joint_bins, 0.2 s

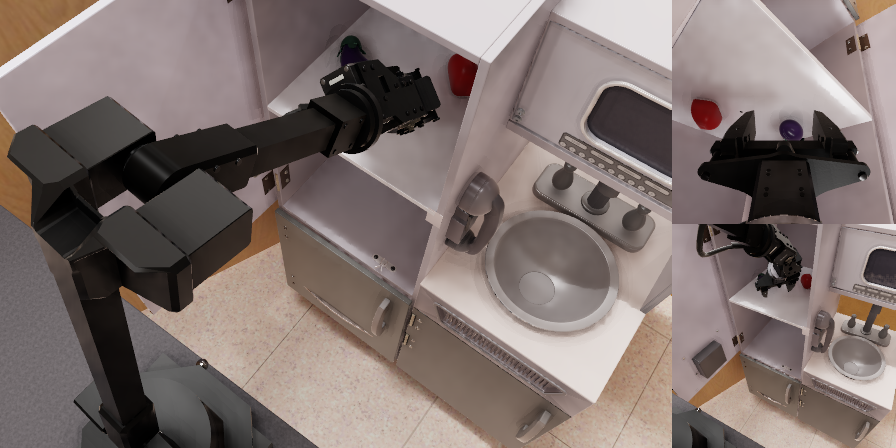R joints -3 13 21 37 36 -77, 385 42 302, 46 35 -82, -71 70 -10, 55. Camera 25 -172 827, 38 29 -88, 61 -80 0

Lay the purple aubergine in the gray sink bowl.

132 139 120 156 127 105 250
